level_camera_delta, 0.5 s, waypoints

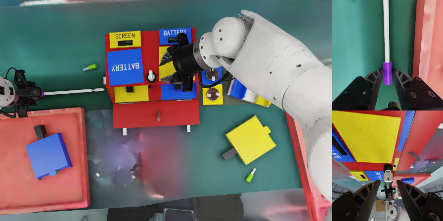R -49 684 174, -66 75 -6, 8 0 -100, 41. L -490 850 138, 1 99 11, 5 11 -99, 21. Camera 868, -5 99 9, 100 5 0

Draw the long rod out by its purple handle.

R500500500500500500501 L499501500499500501515
